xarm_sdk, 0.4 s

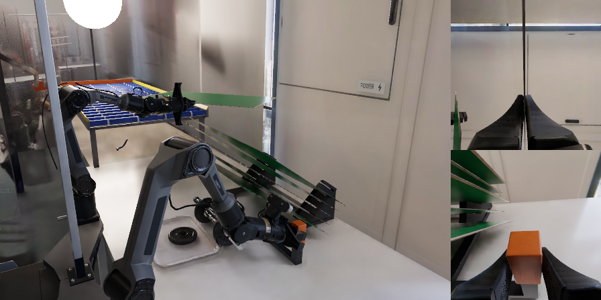R 489 -215 100, 93 5 -36, 3 -100 -6, 32. L 451 414 376, 93 36 -4, 3 2 100, 2. Camera -114 -886 610, 46 84 -29, 87 -48 0
right.set_servo_cartesian([489.0, -215.2, 100.4, -170.3, -68.3, -7.1])
right.set_gripper_position(269)
left.set_servo_cartesian([451.0, 413.7, 376.0, 92.1, 0.3, 111.0])
left.set_gripper_position(21)

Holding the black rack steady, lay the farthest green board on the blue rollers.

right.set_servo_cartesian([489.1, -215.2, 97.7, -170.2, -67.8, -6.8])
right.set_gripper_position(0)
left.set_servo_cartesian([455.9, 550.6, 372.2, 90.4, 0.2, 128.9])
left.set_gripper_position(0)
